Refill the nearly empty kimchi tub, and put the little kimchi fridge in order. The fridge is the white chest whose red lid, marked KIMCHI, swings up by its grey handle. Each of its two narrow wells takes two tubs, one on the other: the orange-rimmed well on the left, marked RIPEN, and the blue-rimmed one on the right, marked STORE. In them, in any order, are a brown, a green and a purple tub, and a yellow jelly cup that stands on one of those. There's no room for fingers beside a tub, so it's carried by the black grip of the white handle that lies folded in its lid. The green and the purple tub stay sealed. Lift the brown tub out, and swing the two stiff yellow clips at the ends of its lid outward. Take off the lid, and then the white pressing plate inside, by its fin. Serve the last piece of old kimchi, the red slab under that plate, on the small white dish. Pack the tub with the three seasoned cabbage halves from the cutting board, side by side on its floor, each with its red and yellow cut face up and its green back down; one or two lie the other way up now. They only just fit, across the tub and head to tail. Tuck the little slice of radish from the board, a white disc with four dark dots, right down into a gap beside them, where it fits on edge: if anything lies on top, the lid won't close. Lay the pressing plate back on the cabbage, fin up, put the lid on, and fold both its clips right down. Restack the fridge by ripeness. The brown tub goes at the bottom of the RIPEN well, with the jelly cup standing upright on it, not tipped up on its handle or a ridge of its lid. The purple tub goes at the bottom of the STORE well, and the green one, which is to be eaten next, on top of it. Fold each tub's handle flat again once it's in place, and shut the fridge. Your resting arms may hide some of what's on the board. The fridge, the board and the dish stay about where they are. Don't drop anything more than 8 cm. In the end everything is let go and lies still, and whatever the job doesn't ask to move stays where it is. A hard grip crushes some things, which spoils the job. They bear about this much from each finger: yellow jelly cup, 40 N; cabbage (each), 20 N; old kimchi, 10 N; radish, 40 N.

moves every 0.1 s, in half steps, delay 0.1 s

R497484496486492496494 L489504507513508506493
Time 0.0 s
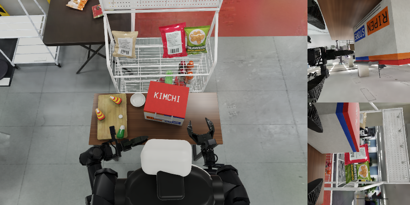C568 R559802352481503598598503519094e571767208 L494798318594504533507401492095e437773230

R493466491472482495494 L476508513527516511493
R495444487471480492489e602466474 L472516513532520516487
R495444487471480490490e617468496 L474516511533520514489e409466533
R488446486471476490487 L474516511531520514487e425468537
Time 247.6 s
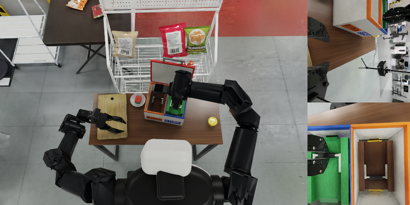C568 R528794361500600500519500598013e580691321 L455807334590541483481500402047e398744270

R500504498500498500514
R500502498498498500508
hold
hold
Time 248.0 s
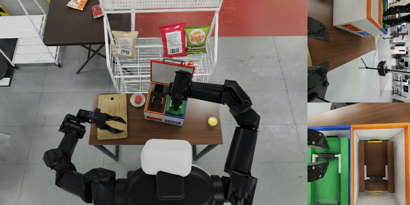C568 R528795361500600499519500598027e580691321 L455807334590541483481500402047e398744270

hold
hold
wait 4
R502464498
R504428498
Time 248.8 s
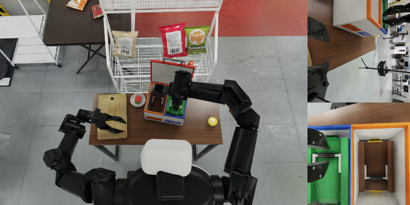C568 R528794361501600499519501598028e581690320 L455807334590541483481500402047e398744270

R531444496503500504510
R558480487503500508510
R546500483499502506508
R544504485500500504517
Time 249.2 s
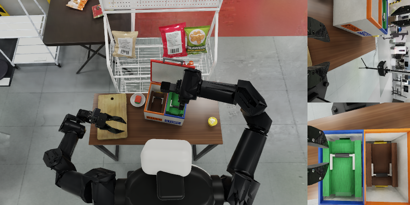C568 R535786359497600500519500598035e590685317 L455807334590541483481500402047e398744270

R555508480501498506515
R573510479501500506511
R544506483500500504505
R544506485500500504516
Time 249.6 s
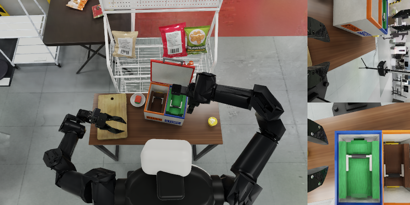C568 R546787356493600501519500598049e603685311 L455807334590541483481500402047e398744270

R556508483501498506515
R573512479501502506511
R542508483500500504505
R540514483499500506513
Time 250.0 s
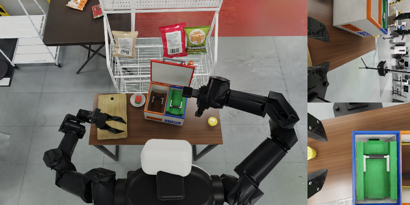C568 R558789354490599502519500598063e615686303 L455807334590541483481500402047e398744270

R553520482501500508512
R569528476499502506510
R540518483500500504505
R534528484499500506500
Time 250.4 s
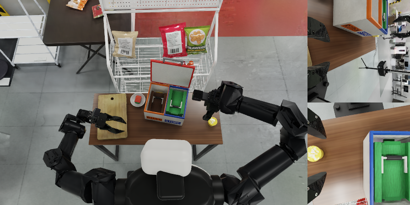C568 R568792351485599503519500598075e624689295 L455807334590541483481500402047e398744270

R542540487501500506500
R555552478499502506500
R532534482
R530536485497502506500
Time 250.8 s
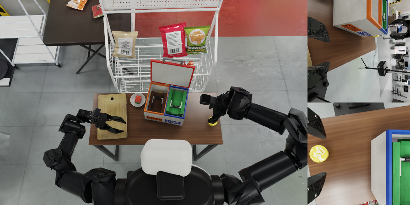C568 R576799349481598504518499598075e630693288 L455807334590541483481500402047e398744270

R531540490501500506500
R540546485
R528538487498502504500
R519528492e510522483
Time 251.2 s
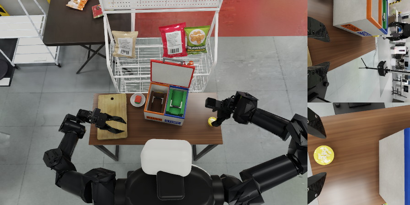C568 R582807347478597505518499598075e633697284 L455807334590541483481500402047e398744270

R515526492e507520489
R502522496500500502500
R502518498
R502516498
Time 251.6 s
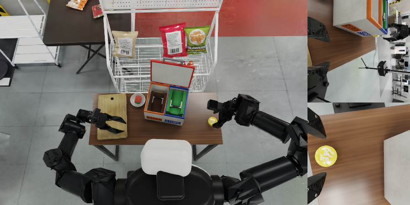C568 R584811346477597504519500598075e634700282 L455807334590541483481500402047e398744270

R502516498
R502516498
R502516496
R502512496
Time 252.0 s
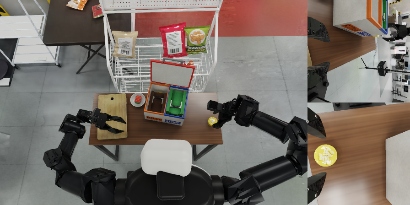C568 R585814347477597504518500598075e633701283 L455807334590541483481500402047e398744270

R500506496
hold
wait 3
R502516500500500502495
R504526502502502502495
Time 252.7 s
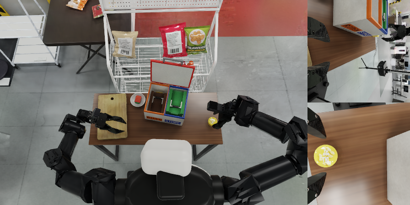C568 R585815346477597504518500598075e633701283 L455807334590541483481500402047e398744270

R508522501
R504518498
R500516500
R500518498
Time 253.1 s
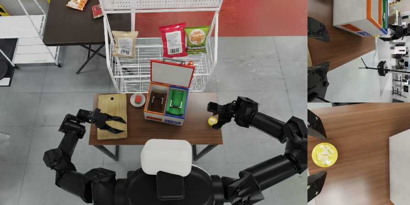C568 R586820347476597505519499598071e633703284 L455807334590541483481500402047e398744270

R500512498
R502512498
R502514500
R502516500
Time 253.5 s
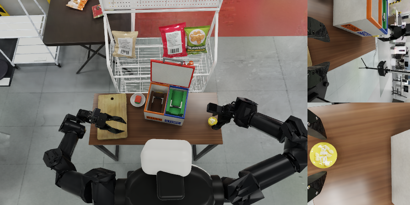C568 R586822347476597505519499598071e632704285 L455807334590541483481500402047e398744270

R500510498498500500494
R500502498498500500494
R500500500500500500487
R502500500500500500487
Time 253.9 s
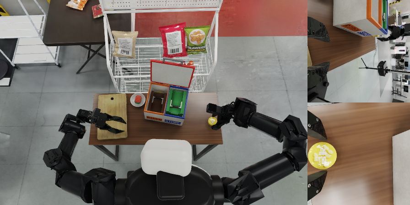C568 R586824346476597505519500598066e631704286 L455807334590541483481500402047e398744270

R502500500500500500487
R502500500500500500487
R502500500500500500487
R502500500500500500487
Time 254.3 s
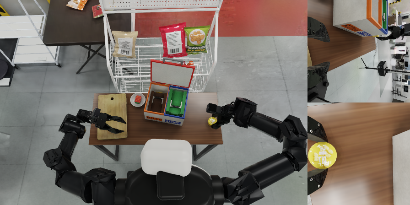C568 R586824346476597505519500598055e631704286 L455807334590541483481500402047e398744270

R502500500500500500494
R500500500500500500494
R500500500500500500494
R500500500500500500504
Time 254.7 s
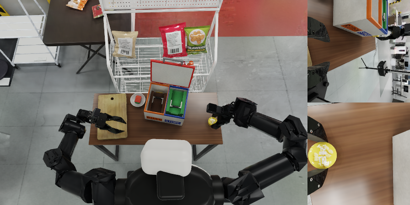C568 R586824346476597505519500598055e632704286 L455807334590541483481500402047e398744270

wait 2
R492458503
R485416504
R455392519
R434392526
R424392525
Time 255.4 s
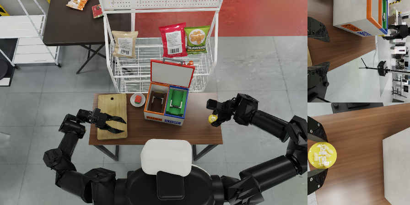C568 R582809347477597503520502598055e633699284 L455807334590541483481500402047e398744270

R426392525e485474520
R426394525e481476526
R422396525
R429422522
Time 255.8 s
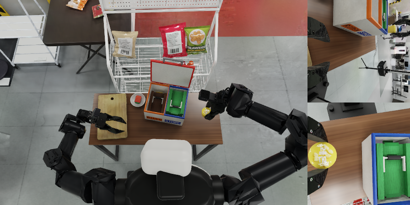C568 R568789351476597503520502598055e629694289 L455807334590541483481500402047e398744270

R433444524
R437460521
R456470517
R452484516
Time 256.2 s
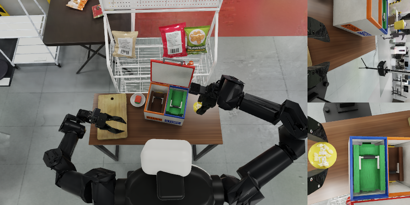C568 R555778354476597504519501598055e622688297 L455807334590541483481500402047e398744270

R437492519
R425492519
R448494514e466512532
R448498514e464516530
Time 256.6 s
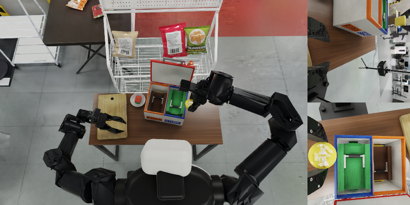C568 R544777357476597504519500598055e613688305 L455807334590541483481500402047e398744270

R434500516
R423498517
R448498514
R446502514
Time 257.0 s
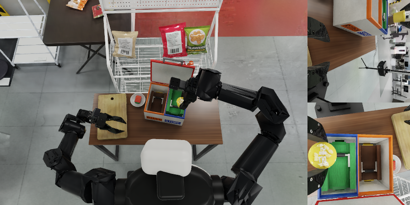C568 R532777360476597504519500598055e604690312 L455807334590541483481500402047e398744270

R436504516
R423504517
R448502514
R448504512
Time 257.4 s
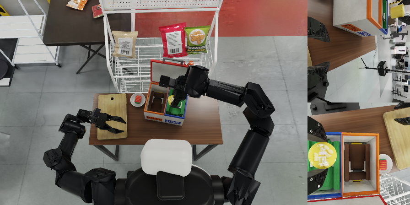C568 R520778364476597504519500598055e594691317 L455807334590541483481500402047e398744270

R442506515
R438506513
R450506512
R467504508
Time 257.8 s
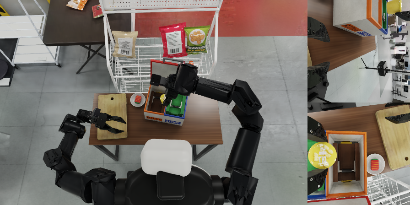C568 R509779366476597504519500598055e584692320 L455807334590541483481500402047e398744270

R471502505
R473500507
R473500505
R479500504
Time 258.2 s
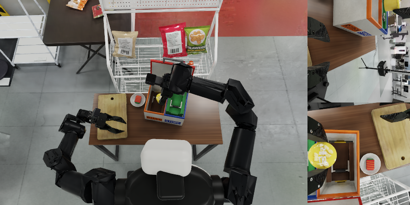C568 R504780368477597505519500598055e578693321 L455807334590541483481500402047e398744270

R480500502e484492502
R479500504e484490500
R485500506
R485500504
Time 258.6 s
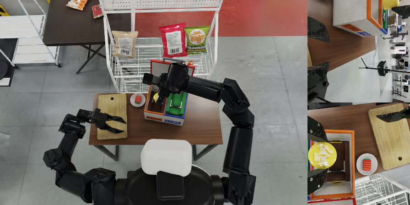C568 R501781369476597504519500598055e575693322 L455807334590541483481500402047e398744270

R488500501
R494500499
hold
hold
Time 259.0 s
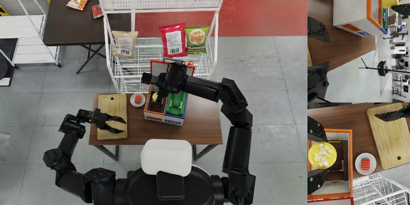C568 R500781369476597505519500598055e574693322 L455807334590541483481500402047e398744270

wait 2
R504526498
R513552495
R515568494
R507566493
R503540494
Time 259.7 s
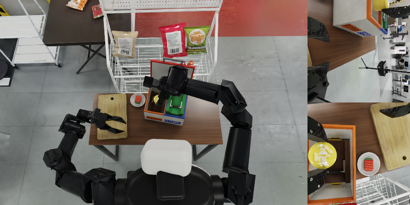C568 R501790369476597505519500598055e575698322 L455807334590541483481500402047e398744270

R496534498
R489536505
R490540499
R496526500e496528500
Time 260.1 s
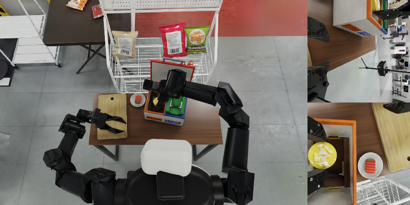C568 R500798369476597505519500598055e573703322 L455807334590541483481500402047e398744270

R496520500e498524500
R490518497
R494516499
R496514502
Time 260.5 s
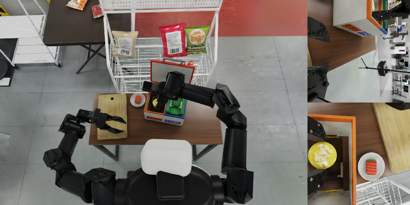C568 R499802369476597504519500598055e572707322 L455807334590541483481500402047e398744270

R498514500
R498514500
R498514500
R498512500
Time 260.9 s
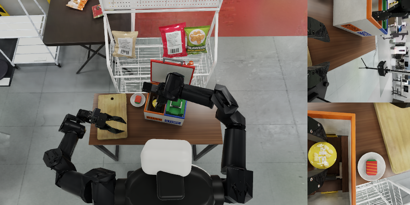C568 R499805369476597505519500598055e572708322 L455807334590541483481500402047e398744270

R500506500500500500514
R500500500500500500511
R500500500500500500509
hold
